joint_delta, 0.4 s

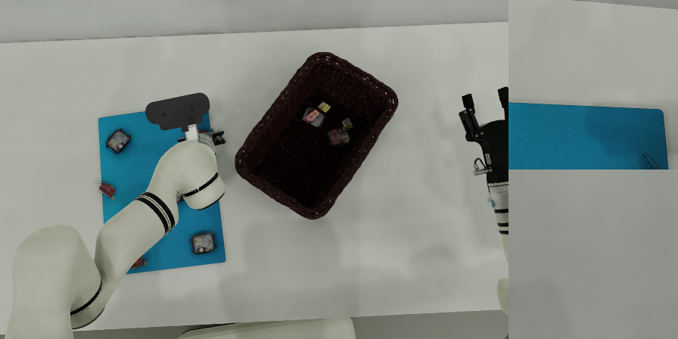R joints 12 114 -40 -15 132 84 -144, 419 -406 195, 97 8 21, 10 -99 -10, 60. L joints -63 -121 137 38 -27 -49 -72, 483 77 18, 50 3 -86, 6 -100 0, 35. Camera 158 14 912, 26 -3 -96, -13 -99 0

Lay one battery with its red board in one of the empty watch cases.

L501500500497500503501477
